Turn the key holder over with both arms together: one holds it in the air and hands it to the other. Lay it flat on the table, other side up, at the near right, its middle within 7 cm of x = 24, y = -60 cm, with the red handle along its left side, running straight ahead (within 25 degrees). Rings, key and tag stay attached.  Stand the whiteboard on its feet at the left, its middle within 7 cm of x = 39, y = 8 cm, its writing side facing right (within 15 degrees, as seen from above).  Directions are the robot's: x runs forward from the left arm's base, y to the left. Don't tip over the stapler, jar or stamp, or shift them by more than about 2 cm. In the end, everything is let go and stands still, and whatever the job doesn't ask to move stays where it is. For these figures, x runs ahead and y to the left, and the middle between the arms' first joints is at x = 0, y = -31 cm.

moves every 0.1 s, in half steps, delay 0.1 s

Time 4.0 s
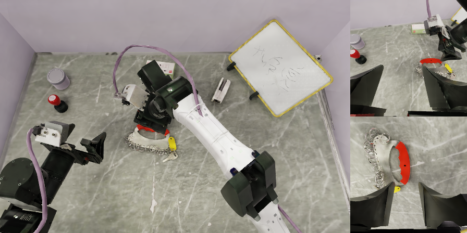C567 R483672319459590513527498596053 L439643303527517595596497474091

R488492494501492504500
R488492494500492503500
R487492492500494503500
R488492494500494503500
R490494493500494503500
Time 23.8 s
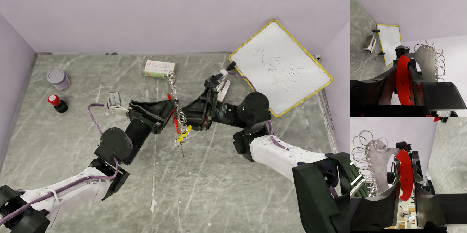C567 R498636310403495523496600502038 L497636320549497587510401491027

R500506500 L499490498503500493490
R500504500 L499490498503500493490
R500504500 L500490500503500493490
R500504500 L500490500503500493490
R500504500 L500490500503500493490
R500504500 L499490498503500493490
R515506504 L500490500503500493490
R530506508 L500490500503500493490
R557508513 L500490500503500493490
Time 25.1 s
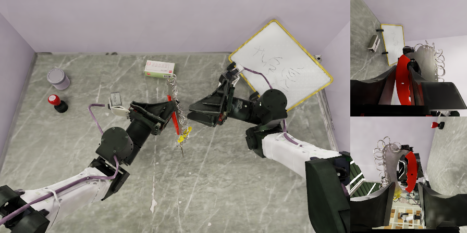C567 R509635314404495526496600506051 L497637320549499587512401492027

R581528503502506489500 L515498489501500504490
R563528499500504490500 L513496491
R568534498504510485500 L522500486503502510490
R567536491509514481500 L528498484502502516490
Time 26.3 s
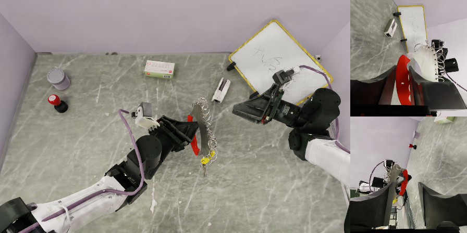C567 R542643320412506548522594528051 L512650309551522583546411495027

R576544497512522476500 L552492482505500534490
R566542492512520479500 L543492488504498529490
R574544493512522479500 L551500485503498532490
R577546494514524478500 L552518482500498537490
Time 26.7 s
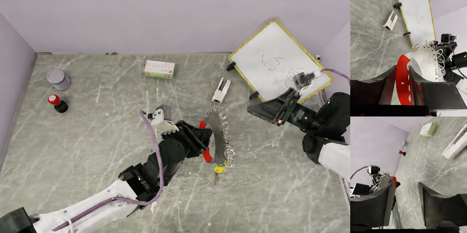C567 R554647321419509558535587534051 L520650304550529582560420492027

R567540494512522479500 L543524488499498536490
R574540496514524478500 L549532482498498538490
R576540497517524475500 L546534482498498541490
R566536496516520478500 L542526487500496537490
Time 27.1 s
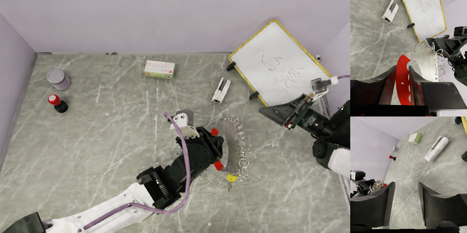C567 R566652323428511569548579537051 L529654299545540580575434490027

R575538498518522477500 L548528480500498537490
R576542499518524477500 L546530479499498540490
R568546498515520479500 L540526483500496537490
R573556499513524481500 L542530480499496540490
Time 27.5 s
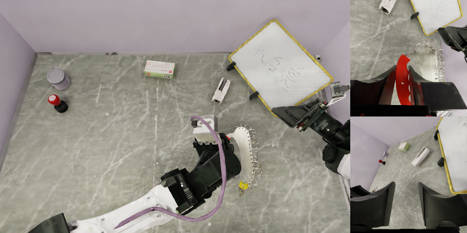C567 R577652324436510577560569541051 L537658295540547578584447489027

R577562501515524479500 L540532476499496543490
R568558498512522482500 L534528483501496539490
R573562502513522483500 L535532480499496540490
R574562506513520483500 L528536477499496543490
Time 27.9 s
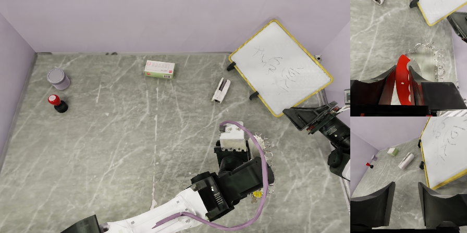C567 R588657325446508584570559540051 L546662291533554577592463487027

R570564508511520485500 L529530482499496540490
R568568515508516487500 L526548478499496543490
R565560525509512489500 L522564476498496546490
R549542524507508490500 L509558486500496537490
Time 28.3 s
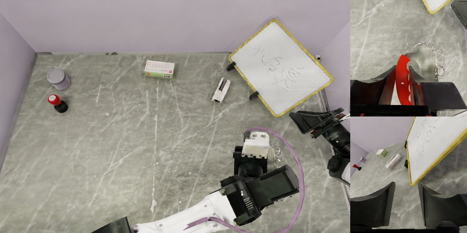C567 R598665326453506588577552538051 L554666287526560576596478485027

R537538517504506495500 L493566490501494532490
R524534510 L478562496499494526490
R520528510 L488540504503494515490
R516528505 L495532511504492509490
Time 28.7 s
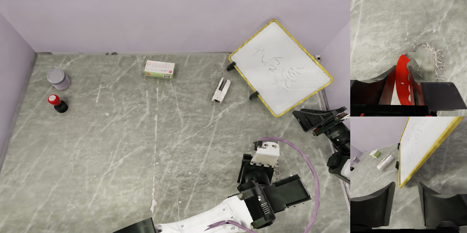C567 R603669330455504589579548538051 L556677283518566573598492483027

R512524499 L495528511505492506490
R509520499 L499524513505492504490
R509520499 L495522511505494504490
R509520499 L497518510507494503490
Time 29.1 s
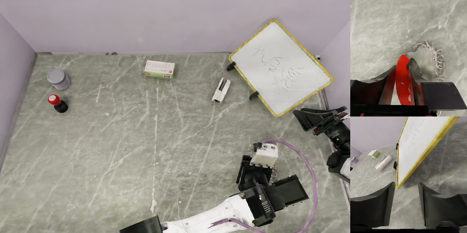C567 R604670331455504589580547538051 L556682284515567573599496484027

R509522499494504502500 L500514510506494501490
R508522497494504502500 L501518512506494501490
R508520497494502502500 L499522513506492501490
R505518496 L501518512507494500490
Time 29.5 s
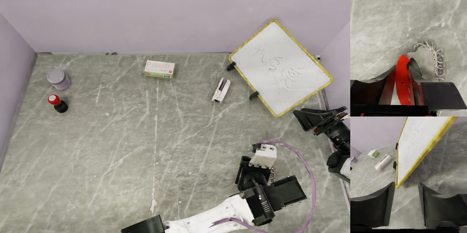C567 R604670331455504589580547538051 L556684284514567573599497484027

R505518496495502504500 L500518510506494501490
R503518498495502504500 L499518508506494501490
R503518498495502504500 L497518510506494501490
R503518498495502504500 L497518510504494502490
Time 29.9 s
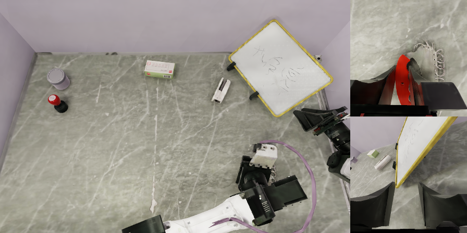C567 R604670331455504589580546538051 L557684284514567573599496484027

R503516498495502504500 L497518510504494502490
R503516498495502504500 L496518508504494502490
R503514498495502504500 L495518506504494502490
R503514498495502504500 L495518506504494502490
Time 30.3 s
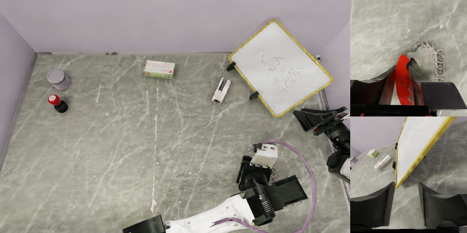C567 R604671331455504589580547538051 L557684284515566574599496484027

R503514498495502504500 L495518506504494502490
R503514498495502504500 L493518507504494502490
R503514498495502504500 L495518506504494502490
R503514498495502504500 L495518506504494502490
R503512498 L495518506504494502490
R502508499 L495518506504494502490
R502504499 L495518506504494502490
R499504498 L495518506501494502490
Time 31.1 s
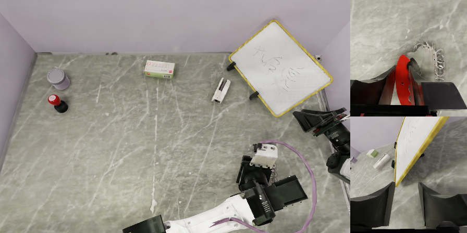C567 R605672330456505590580547537051 L557684284514566574599496484027

R499504498 L494518505
L494518502
L493518500
R499504498 L493518500
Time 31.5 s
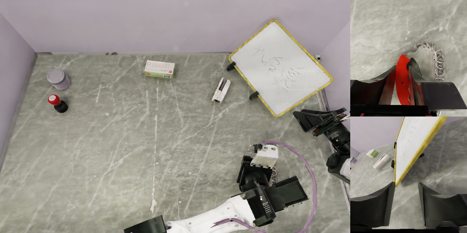C567 R605672330456505590580548537051 L557684285514564576599496485027

L493518500
L490518500
L492518499
L492518499
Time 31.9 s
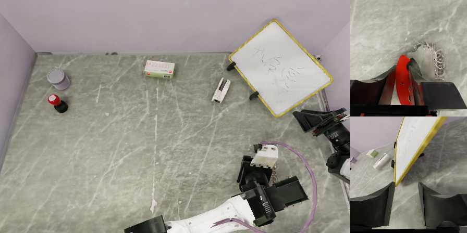C567 R605672330456505590580548536051 L557684285514564576599496486027

L492518499
L492518499
L492518499
R495500506496498505500 L492518499497500502522
R491498514494494509500 L492518499497500502522
R484496526490492517500 L492518499497500502521
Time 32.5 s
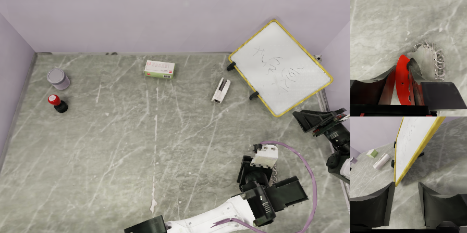C567 R605672330456506590579549536051 L558684285514563576599495486036

R478494538488488521500 L488520497495500506500
R473492542484486526500 L485506496495500506500
R462494543481484528500 L484492495496500505500
R455494540481482531500 L481464494
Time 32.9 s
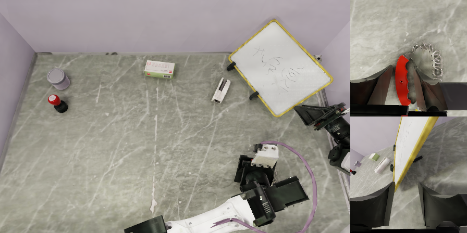C567 R605672337454506589574558535051 L558684285514563576599495486047

R454496536479480532500 L480436492497500502500
R457496533481480531500 L473410497497502502500
R459496529481482528500 L471380504497504500500
R462494523485484523500 L475364510498506494500
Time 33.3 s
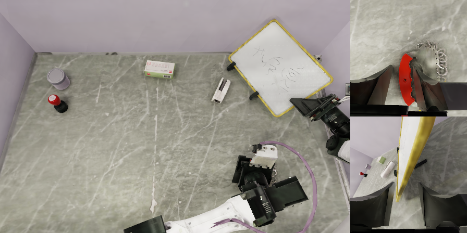C567 R602672342449507586565568534051 L556683285512565575599499486048

R465492516487484519500 L464364529495512496500
R468492513490486517500 L453384541492516503500
R471494511492486513500 L447408546489518508500
R473494507495488511500 L457432533491516509500
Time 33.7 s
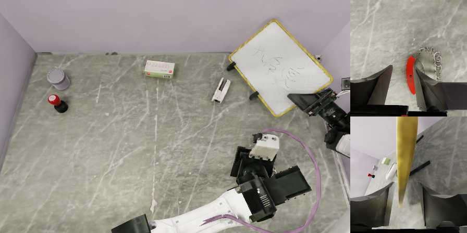C567 R600672346446507584558575531051 L551670288514567573599498483048

R472494503496488508500 L464444521491516509500
R476492500499490506500 L473444510492518506500
R476490500500490503500 L479438508492518503500
R478490501501490502500 L478434514496514501500
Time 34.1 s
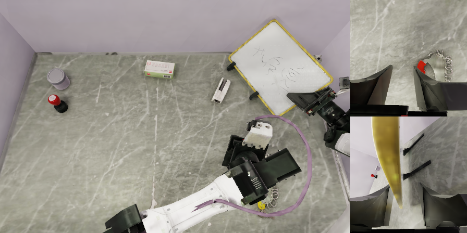C567 R600672346445507583555578530051 L546670293513571569597504478048

R478490501501490502500 L477430516497512500500
R478490501503490500500 L485430513499510496500
R478490501503492500500 L487428509499510496500
R478490501503492500500 L488428511498510494500
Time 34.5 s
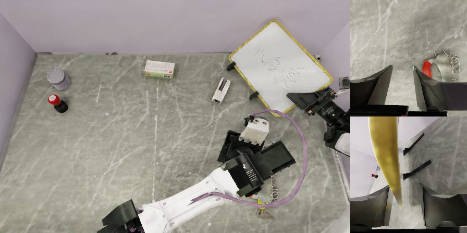C567 R600672346445507583555578530051 L543670295512574566596507474048

R478490501503492500500 L487428512499510496500
R478490501503492500500 L488428514500508493500
R478490501503492500460 L494424512501506492500
R481490501503492500460 L499424508503504490500
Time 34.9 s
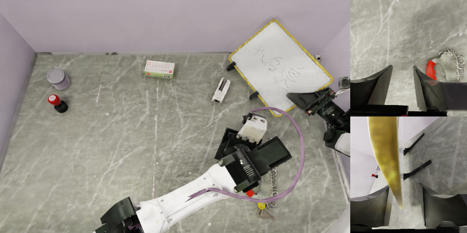C567 R599672346444507583555578530046 L541671296512576564595510471048

R486490501503494500460 L502422503503504488500
R497494502502498499486 L504426505505504486500
R501500504504500495491 L504430505503504488500
R502504503504502492493 L504430505505504489500
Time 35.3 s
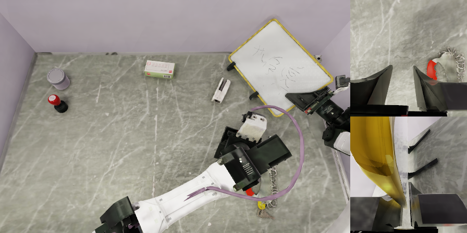C567 R597670345440506580550580532009 L541670296512576564595510471048

R504504505504502492493 L504430505505504489500
R504504505504502492493 L504430505505504489500
R504504505504502492493 L505430506505504486500
R504504505504502492493 L505430506505504486500
R504504505504502492493 L505430506505504486500
R504504505504502492493 L505432506505502486500
R504504505504502492493 L505432506505502486500
R502504503505502494493 L505436506505502489500
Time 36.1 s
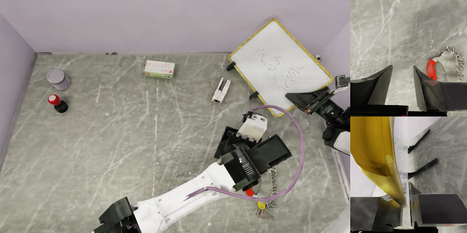C567 R597670346440506580550581532008 L541668296512576563595509470048

R501504502505502494493 L505446506505502489500
R501504502505502494493 L504452505503502490500
R501504502505502494493 L505452506503502490500
R501504502505502494493 L505452506503502490500
R501504502505502494493 L503452508503502490500
R501504502505502494493 L503452508504502492500
R501504502505502494493 L503452508504502492500
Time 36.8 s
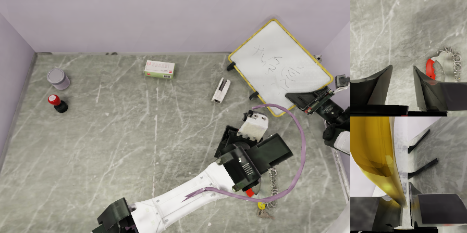C567 R597670346440506580550580532008 L541667296513576563595508470048

R501504502505502494493 L503452508504500492500
R501504502505502494493 L503452508504500492500
R501504502505502494493 L503452508503500490500
R501504502505502494493 L502454506504500492500
R501504502505502494493 L502456506504500492500
R501504502505502494493 L502456506504500492500
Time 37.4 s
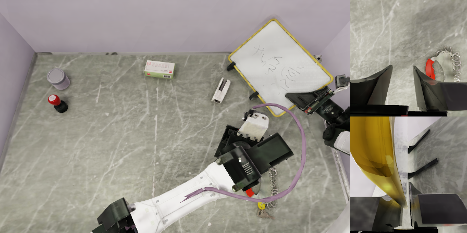C567 R597670346440506580550580532008 L541666296514576564595508470048

R501504502505502494493 L502456506504500492500
R501504502505502494493 L502456506504500492500
R501504502505502494493 L502456506504500492500
R501504502505502494493 L502458506504500492500
R501504502505502494493 L502460506504500492500
R501504502505502494493 L501470504503500493500
R501504502505502494493 L501484504
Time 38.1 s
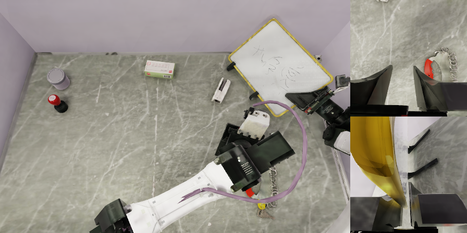C567 R597670346440506580550580532008 L541663296515575565595506470048

R501504502505502494493 L501494502
R501504502505502494493
R501504502505502494493
R500486500505502494493 L490494507498506501508
R499470498506502495493 L478490514497512502508
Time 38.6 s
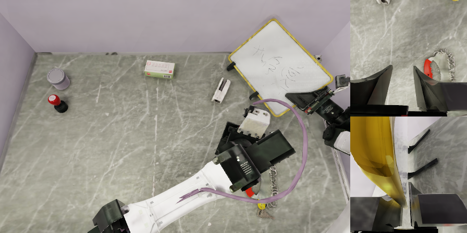C567 R597670346440506580550580532008 L541661296516574565595506470049

R497442492506502495493 L456482527492520506506
R495412489509502496493 L440476536490526507500
R493408487508502497493 L455478533492524503500
R497388485510502500493 L452482530492528506500
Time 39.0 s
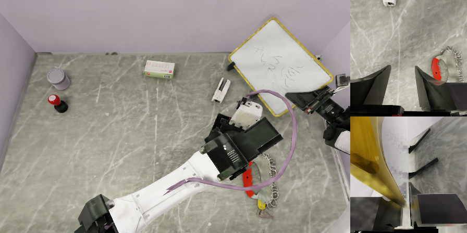C567 R596668345440507580552579532008 L533658301518577561593507464055

R497368485511502502493 L456488524490532507500
R494352482512500503493 L449492522487538509500
R495366484511500505493 L458496518489530508500
R487362482512498503493 L451492518489532508500
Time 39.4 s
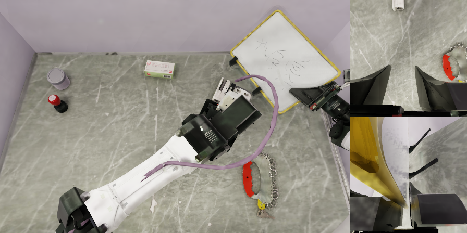C567 R596659345442506581554577533008 L525653307523580556588508453055

R480368480510496503493 L445490513489536508500
R474364477510494503493 L435488510487540509500
R474380477510494503493 L446492507489532508500
R463394483514490495493 L443488507492534506500
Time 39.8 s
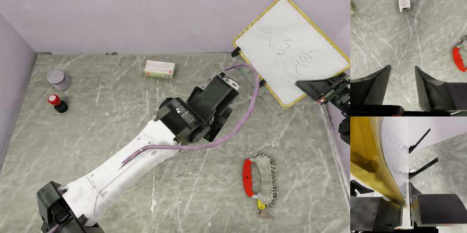C567 R594647344441504581555575536008 L516650312528582550581508442055

R455412486515486487493 L442490502491540504500
R446424490518482480493 L434488501491544504500
R440426492521480475493 L426476507493546500500
R441420493526478471493 L423474506494548499500
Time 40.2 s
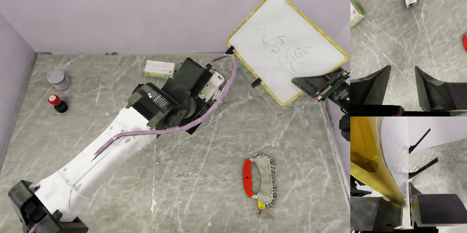C567 R588644344437507578558571540008 L505645315533583545572508432055

R446414494531478471493 L430480499494548499500
R448410493534476468493 L435480492498550497500
R447410491537476469493 L437482489498552494500
R447412489533476471493 L442484485498550494500
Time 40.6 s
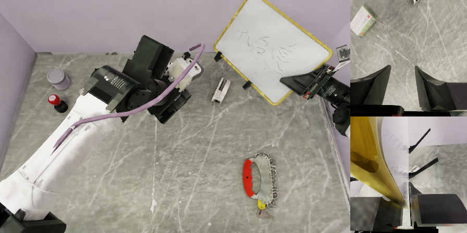C567 R580644345432511572563560550008 L492638319541582540560509420055

R441412483534474473493 L442476485503550490500
R439410480536470471493 L443476482506550488500
R447408481535474477493 L455482478506546488500
R443406479537470476493 L455476478509546486500
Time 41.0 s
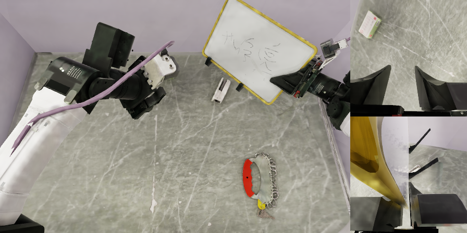C567 R571643345426516566565545562008 L479632320550579535545511411055

R440406475540468476493 L455472478513548483500
R447406474535472480493 L465482476508542484500
R438404469538468480493 L461476474513542483500
R433400465539466482493 L463472470516544481500
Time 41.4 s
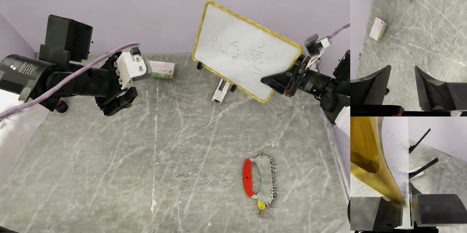C567 R564642344422520559562529573008 L469625320559573534532518407055

R445402468535470487493 L476482470513540483500
R439400463539466486493 L472472468519538482500
R434398456541462485493 L473466466525540480500
R426394450545458484493 L467462462528540477500
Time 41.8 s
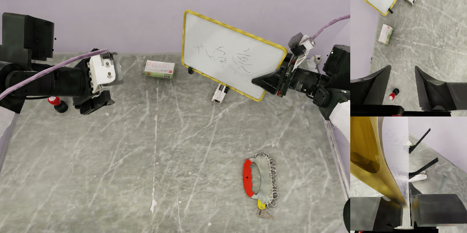C567 R556640342418524552556513582008 L461618318568565534520528406055

R415388443548454485493 L463452463533540474500
R411386436549452486493 L473458466531538475500
R414386432549450489493 L484468467525538477500
R419386425549450492493 L497482472516534478500
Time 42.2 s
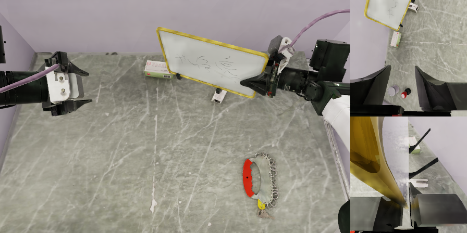C567 R544636337413528541540492591008 L451609314576554537511546412055

R423388420548452495493 L505492476509528481500
R444400432536462501493 L512498482503522483500
R448400431532464507493 L517502485498516487500
R453400438529466509493 L519504489493512487500
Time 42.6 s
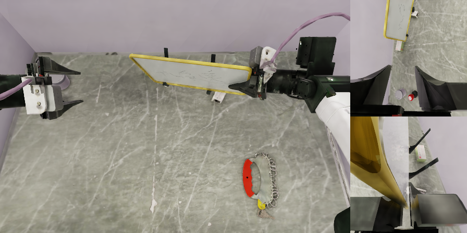C567 R535632331410532529520472594008 L448606312581548534505553415055

R454402440527468510493 L517506490492510489500
R459404443522472514493 L517506493492508489500
R460404445521474515493 L517506493492508489500
R467406447517478517493 L515506494492508489500
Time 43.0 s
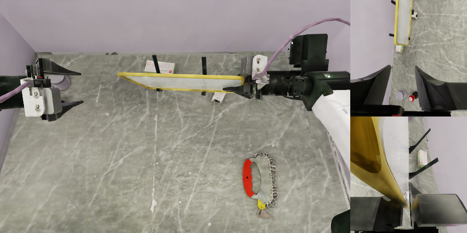C567 R530630327408534521507461592008 L448606312581547533503554416055

R469404451517480517493 L515506494492508489500
R469404451516480518493 L515506494492508489500
R472404454513482518493 L515506494492508489500
R471408457511482519493 L515506494492506489500
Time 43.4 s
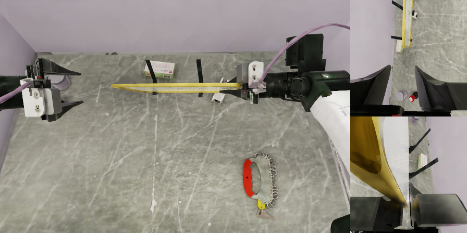C567 R527628325408535518501456590008 L448606312582547533503554416055

R473408456511482519493 L515506494491506487500
R474412457508484519493 L515506494491506487500
R478414459507486520493 L515506494492506489500
R481418464502488520493 L515506494492506489500
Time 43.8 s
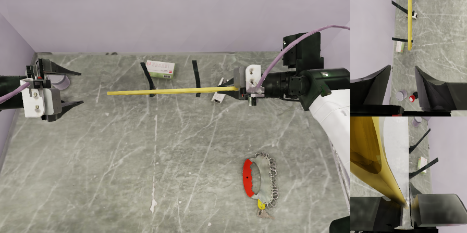C567 R525627323408536515496452588008 L449606312582547533503554416055

R485420466502490520493 L514506495492506489500
R487420468501492522493 L514506495492506489500
R487422468501492522493 L514508495492506489500
R487424468499492523493 L514508495492506489500
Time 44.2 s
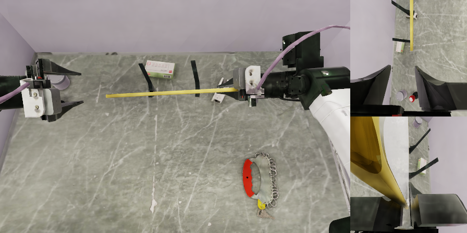C567 R525626323408536515495451587008 L449606312582547533503554416055

R487424468499492523493 L514508495492506489500
R487424468499492523493 L514508495492506489500
R487424468499492523493 L514508495492506489500
R487424468499492523493 L514508495490506490500
R485426469501492522493 L510510497491504491500
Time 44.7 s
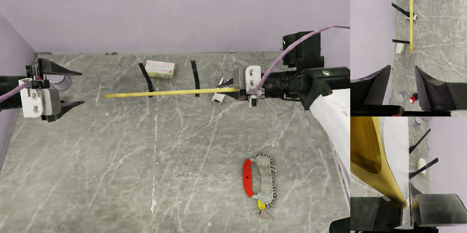C567 R525625322408536515495451587008 L449605311583545532503554416055

R486438473498492521493 L507514500491502494500
R490460483495494516493 L504516502492502496500
R491482491492494513493 L502516503492500499500
R492492496493496510493 L502518503492500499500
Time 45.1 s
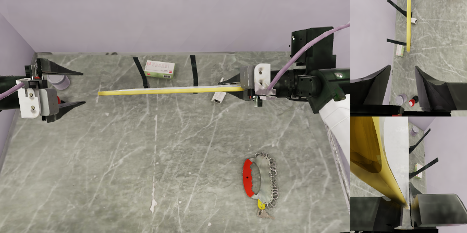C567 R524617319406531514496448585008 L450605311585543531503554416055

R495494496493496510493 L500518503492500499500
R494496495493496510493 L500518503492500499500
R494496495493496510493 L500518503492500499500
R494496495493496510493 L502518503492500499500
R494496495493496510493 L502518503492500499500
R494496495493496510493 L502518503492500499500
R494496495493496510493 L502518503492500499500
R495498496494496509493 L502518503492500499500
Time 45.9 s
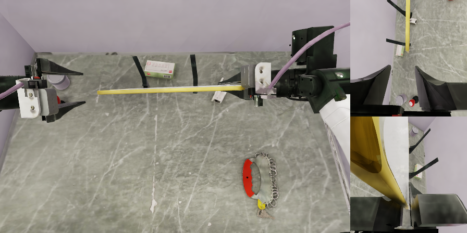C567 R524617319406530514496449586008 L450605311585543531503554416055

R496500498495496506493 L501518502493500500500
R497504500495498504493 L501514502493500500500
R498508501 L500508500
R500508503
